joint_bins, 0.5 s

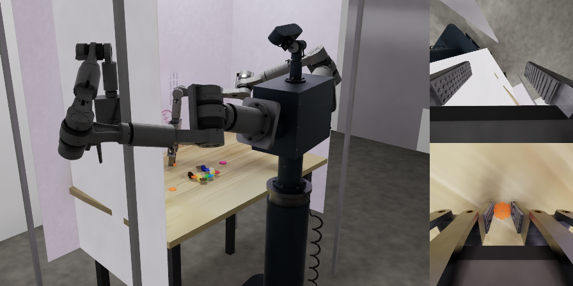R joints -24 90 68 -35 38 83 -1, 614 -127 16, 10 6 -99, 48 -88 0, 29. L joints 21 13 -56 -106 70 -111 -8, 278 505 311, 1 0 -100, 66 75 0, 81. Camera -717 1386 840, 55 -76 -34, -81 -58 0

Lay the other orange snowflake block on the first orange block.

127 132 120 94 130 150 155 83 128 128 128 128 128 128 128 255
